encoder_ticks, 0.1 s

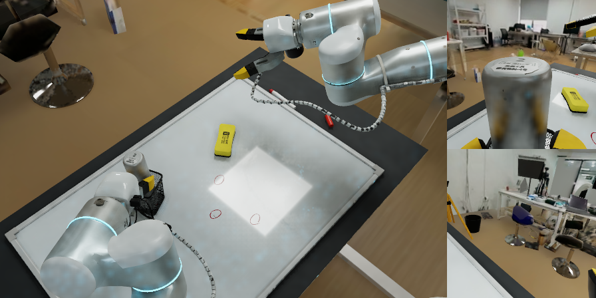R joints -83 68 -25 108 -7 96 -15, 942 -261 237, 75 56 -35, 64 -75 15, 134. L joints 78 66 35 105 10 83 13, 877 165 144, 53 -74 -41, -81 -59 0, 53. Camera 322 443 1018, 42 -44 -79, -73 -68 0
1106,2816,1765,3271,1974,3144,1877,134,2936,2794,2442,3243,2157,2993,2198,53

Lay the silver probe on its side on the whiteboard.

1106,2816,1765,3271,1974,3144,1877,134,2941,2795,2439,3246,2157,2993,2194,12
